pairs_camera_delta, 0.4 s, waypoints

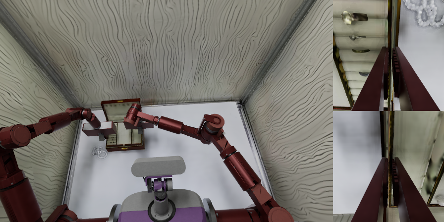R -159 119 1139, -4 46 89, -100 6 -8, 4. L -369 157 1116, 1 49 87, -100 8 -3, 3. Camera 1142, -1 -49 -87

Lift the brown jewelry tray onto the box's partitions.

R: position x=+0 y=+6 z=+10 rotation rx=+0.0 ry=+0.4 rz=+0.5 grip=-4 | L: position x=+0 y=+6 z=+10 rotation rx=+0.1 ry=+0.4 rz=+0.9 grip=-3
